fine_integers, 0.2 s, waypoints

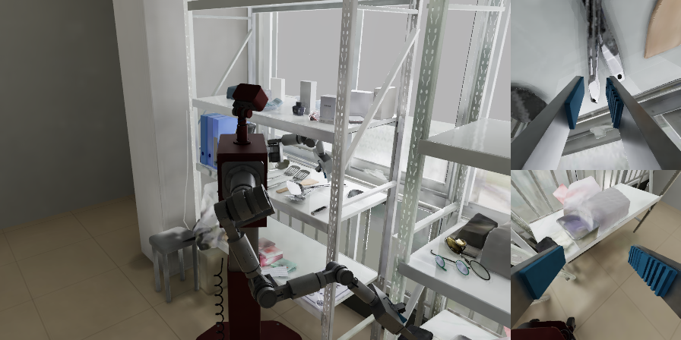R 516 -390 -106, 74 -3 -67, -2 -100 2, 74. L 444 547 68, 31 27 -91, -25 95 20, 25. Base. Head 50 46. Camera -25 -1387 825, 4 94 -34, 100 -4 0
51643,-38992,-10631,28507,-245,12565,7400,44412,54702,6816,-3101,27582,3409,2539,0,0,0,8685,7984

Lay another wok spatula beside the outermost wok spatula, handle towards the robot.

51653,-39010,-10604,28507,-255,12559,7400,44695,53422,5863,-2256,27460,6078,2993,0,0,0,8673,7984
